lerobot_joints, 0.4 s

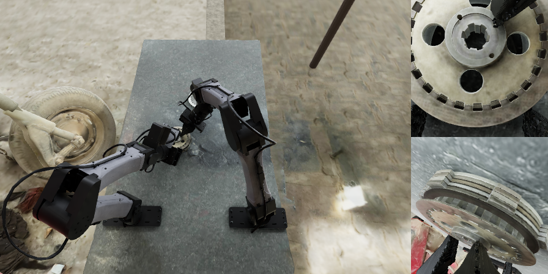R joints 26 127 94 -61 -43 47, 310 61 43, -34 58 -74, -47 -78 -40, 0. L joints -25 72 26 -14 -2 -1, 248 107 17, 45 -19 -87, -40 -92 -1, 77. Camera -129 -41 842, 47 1 -88, 1 -100 0
{"right_j1.pos": 26.2, "right_j2.pos": 126.6, "right_j3.pos": 93.7, "right_j4.pos": -61.2, "right_j5.pos": -42.5, "right_j6.pos": 47.0, "right_grip.pos": 0, "left_j1.pos": -25.0, "left_j2.pos": 72.3, "left_j3.pos": 26.4, "left_j4.pos": -14.5, "left_j5.pos": -1.9, "left_j6.pos": -1.4, "left_grip.pos": 82}

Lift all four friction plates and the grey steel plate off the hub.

{"right_j1.pos": 26.3, "right_j2.pos": 126.3, "right_j3.pos": 94.2, "right_j4.pos": -61.6, "right_j5.pos": -41.0, "right_j6.pos": 47.2, "right_grip.pos": 0, "left_j1.pos": -25.2, "left_j2.pos": 73.0, "left_j3.pos": 26.2, "left_j4.pos": -14.5, "left_j5.pos": -2.1, "left_j6.pos": -1.7, "left_grip.pos": 72}
